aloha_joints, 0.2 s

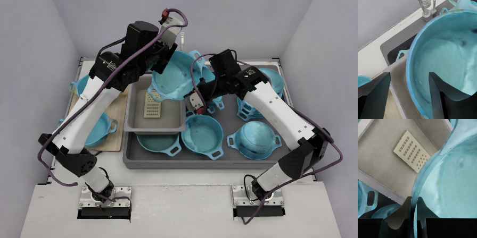R joints 33 89 92 -56 -40 -90, 286 -18 302, 2 79 -61, 61 47 64, 6. L joints -40 93 121 -53 -17 15, 359 83 436, 85 -31 -43, -47 -83 -31, 47. Camera -190 30 975, 50 -2 -87, -1 -100 2
[-0.692, 1.620, 2.104, -0.932, -0.291, 0.267, 0.50, 0.573, 1.547, 1.607, -0.973, -0.700, -1.574, 0.07]

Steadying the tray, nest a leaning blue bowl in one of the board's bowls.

[-0.664, 1.607, 2.008, -0.847, -0.265, 0.259, 0.50, 0.573, 1.547, 1.607, -0.971, -0.700, -1.574, 0.00]
